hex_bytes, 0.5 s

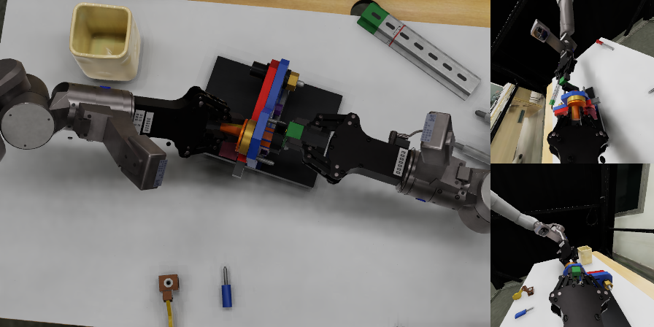R 67 923 230, -95 -5 31, 30 16 94, 20. L -17 958 247, 91 41 -1, -27 58 -77, 18. Camera 1087, 0 98 20, 100 0 0

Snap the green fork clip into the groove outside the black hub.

7B18037FD800800800FFF800800800800800800FFF
